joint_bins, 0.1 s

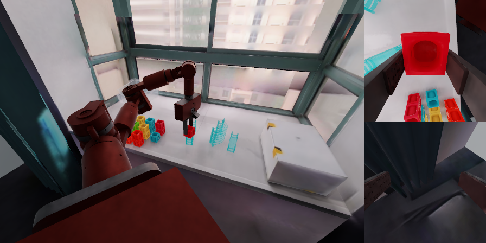R joints 113 -77 -85 -78 17 53 -9, 613 -405 -99, 76 1 -65, 1 -100 0, 94. L joints -6 28 -15 -95 -98 109 29, 415 541 146, -1 -5 -100, -90 -43 3, 44. Torso joints 480. Base. Head 58 33. Camera 78 45 589, 43 71 -55, 86 -52 0

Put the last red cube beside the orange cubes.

128 128 128 128 128 128 128 255 126 111 124 114 125 133 126 90 128 128 128 128 128 128
